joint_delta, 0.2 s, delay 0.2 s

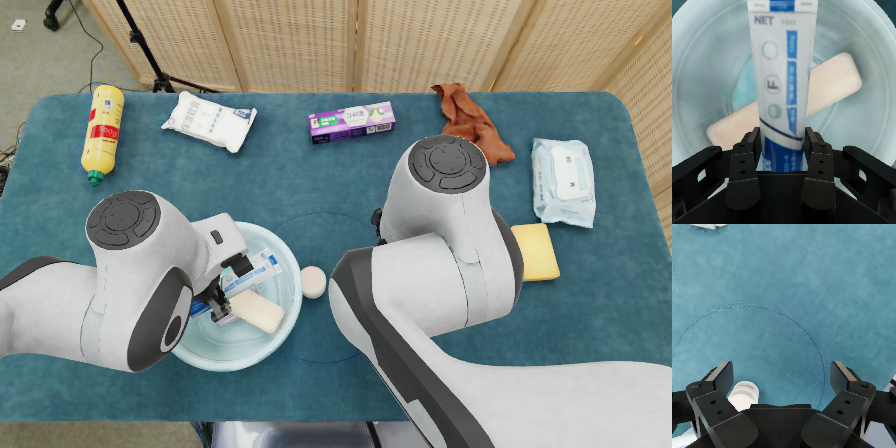R joints 13 -4 7 -142 1 138 31, 437 -89 174, 0 0 -100, -83 -55 0, 85. L joints -8 -12 2 -160 0 148 1, 374 210 127, -1 0 -100, -79 -62 1, 37. Camera 241 -8 833, 36 4 -93, 9 -100 0

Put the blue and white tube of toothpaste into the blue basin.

L500578500495494583507463
